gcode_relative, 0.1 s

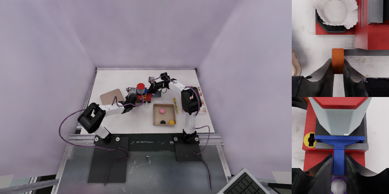R 393 -20 110, 1 90 -44, 100 -2 -2, 16. L 311 131 48, 75 -1 -66, -1 -100 -1, 16. Camera -164 14 945, 51 -1 -86, 0 -100 1

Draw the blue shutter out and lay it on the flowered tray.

T1 G91 G1 X0.0 Y0.0 Z0.0 A0.0 B0.0 C0.0 S0.0
T2 G91 G1 X0.4 Y0.0 Z2.6 A0.0 B0.0 C0.0 S0.0
